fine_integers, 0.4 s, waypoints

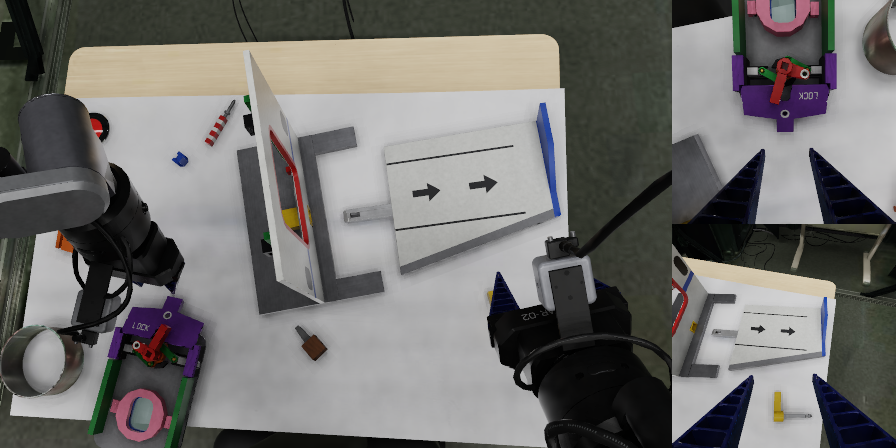R 244 -320 200, 72 19 -67, 25 -97 0, 60. L 235 146 81, -36 7 -93, 18 98 1, 46. Camera 155 -203 856, 21 13 -97, 3 -99 -13
24383,-31994,19989,-27545,-3547,-12294,6002,23487,14608,8071,-2462,-27589,-564,4578

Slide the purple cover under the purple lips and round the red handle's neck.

24382,-32009,19975,-27531,-3533,-12299,6036,22871,14655,5540,-2434,-27572,-579,4006
